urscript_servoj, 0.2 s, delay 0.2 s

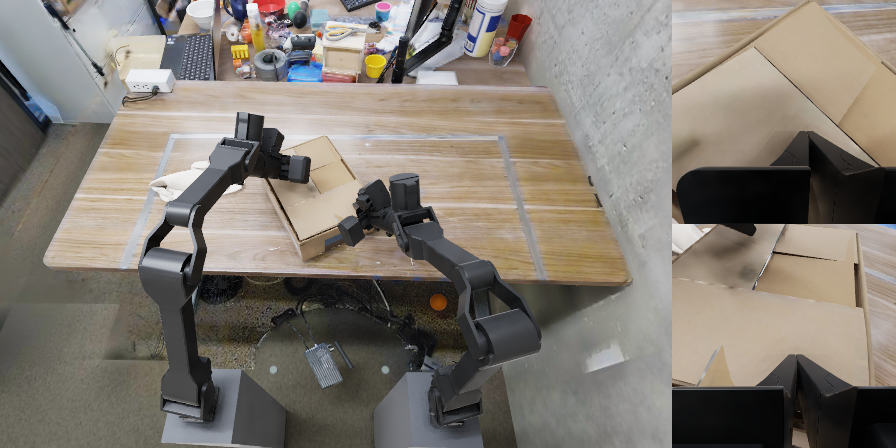R joints 15 96 53 8 -22 -15, 421 -71 122, 64 56 -53, 66 -75 0, 0. L joints -10 120 98 -28 20 -2, 529 95 128, 53 -44 -72, -36 -89 28, 0. Camera -83 -30 854, 53 1 -85, 2 -100 0
servoj([0.2600, 1.6785, 0.9202, 0.1415, -0.3810, -0.2633]) # right
rq_move(255) # right
servoj([-0.1816, 2.0983, 1.7046, -0.4840, 0.3483, -0.0345]) # left
rq_move(255) # left

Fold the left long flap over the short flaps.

servoj([0.2178, 1.5350, 1.0019, -0.1274, -0.4017, -0.2962]) # right
rq_move(213) # right
servoj([-0.1477, 2.0231, 1.8167, -0.6832, 0.3682, -0.0069]) # left
rq_move(215) # left
